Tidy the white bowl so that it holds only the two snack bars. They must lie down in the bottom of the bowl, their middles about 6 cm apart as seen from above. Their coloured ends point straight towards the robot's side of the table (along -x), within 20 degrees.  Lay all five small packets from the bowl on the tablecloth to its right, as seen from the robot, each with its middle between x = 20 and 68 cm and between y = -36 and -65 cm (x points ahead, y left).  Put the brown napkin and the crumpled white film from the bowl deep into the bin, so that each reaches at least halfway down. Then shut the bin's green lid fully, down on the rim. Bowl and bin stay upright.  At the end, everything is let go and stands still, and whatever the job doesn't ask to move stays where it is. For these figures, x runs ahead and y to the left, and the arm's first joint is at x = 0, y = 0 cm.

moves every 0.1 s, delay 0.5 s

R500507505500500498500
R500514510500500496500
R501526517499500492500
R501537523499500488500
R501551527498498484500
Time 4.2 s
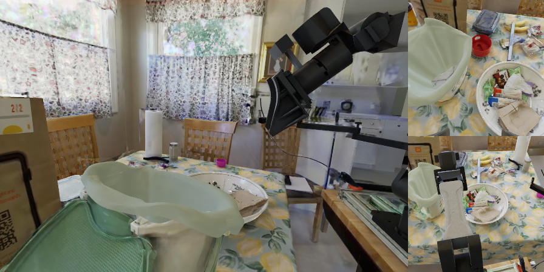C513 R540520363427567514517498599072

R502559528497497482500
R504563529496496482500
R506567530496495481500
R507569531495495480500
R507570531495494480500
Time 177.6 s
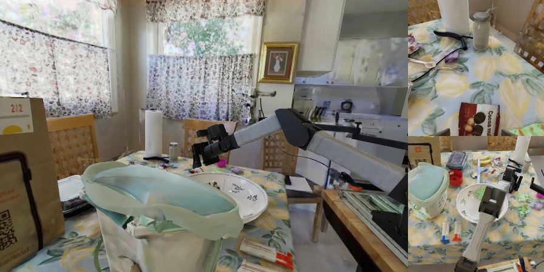C513 R501587475446551567578499563069

R495465436506477490495
R499479431506476488496
R502485431507475488494
R504487435508476489495
R504485439509477490500
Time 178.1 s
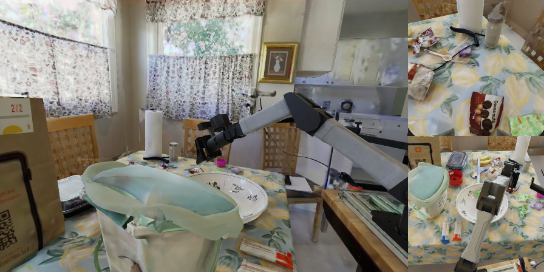C513 R504576465442556559570497572054

R502483446510478493500
R500483450510479494500
R498483459509482496500
R497483467509485498500
R495481482508489501500
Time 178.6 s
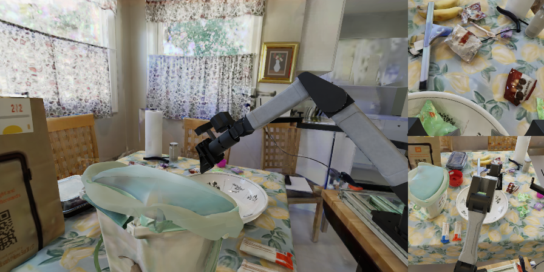C513 R507577437439567541546487588043

R494479493507493503500
R491476501507496505500
R491475502506497505500
R491475502506497505500
R490475503506497505500
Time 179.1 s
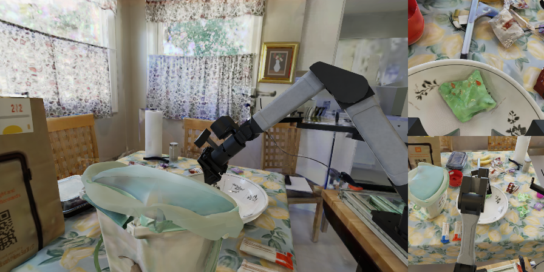C513 R510580417440574531524480595044

R491478502505497505500
R492485501504498504500
R495494500502499502500
R499502499
R501504499
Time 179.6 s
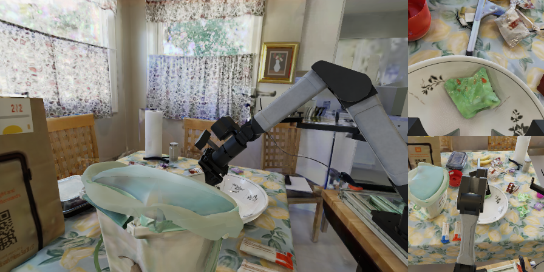C513 R510580416440574530521479595044

R502505500
R502504500
R502504500
R502504500
R501503500
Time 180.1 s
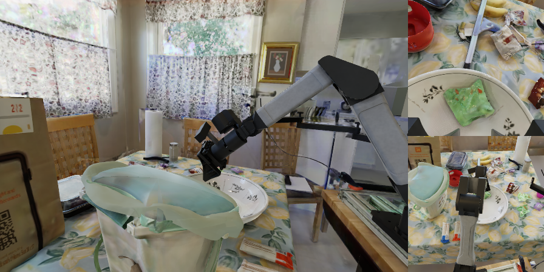C513 R508573417435569532520475595044

R501503500
R501503500
R501503500
R487505505
R474507509
R461508514500500501500
R459511513
R475512506498500498500
R482516505497501497500
R486518504496501496500
R485518504496501496500
R490521502496501496500
R495523499496501496500
R498521497496501496500
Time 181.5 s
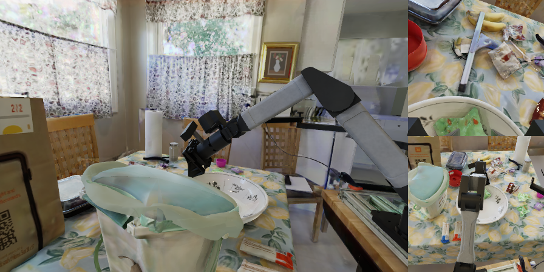C513 R494574422432566532519474594044

R498520497497501496500
R497518498497501497500
R496516499497501498500
R496517500498501498500
R496517500498501498500
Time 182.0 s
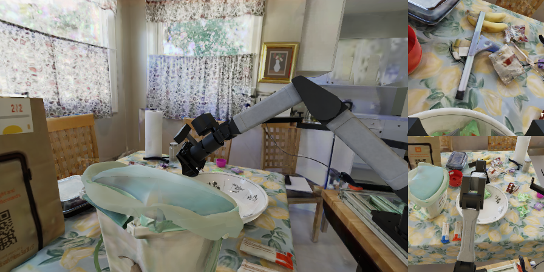C513 R489578424432566532519474595044

R496517501
R495513501
R496509501
R495506501
R495505501
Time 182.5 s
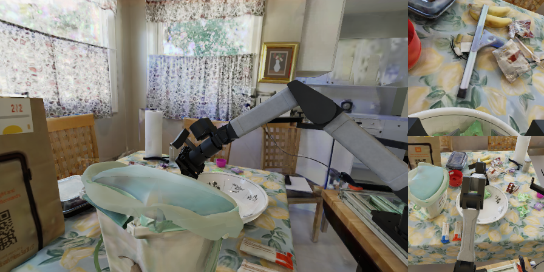C513 R489582424433568531518474595044

R495505501
R496505501
R498506500
R500506498
R501504499
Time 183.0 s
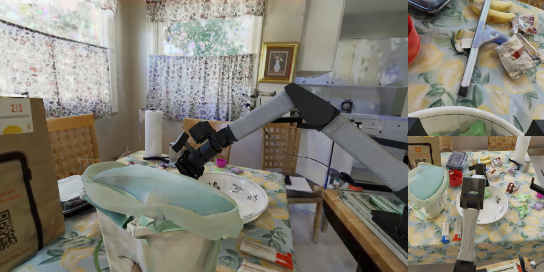C513 R489584424434569531518475595044

R501502499
hold
hold
R502501500
R502501500
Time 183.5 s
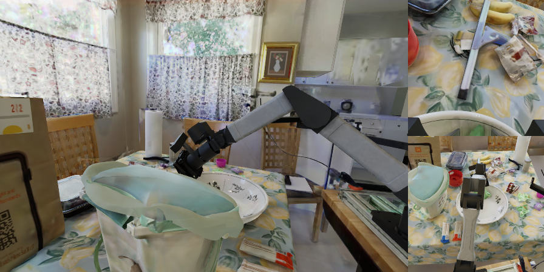C513 R487585425434568531519475595044

hold
hold
hold
hold
R504504498496501498500
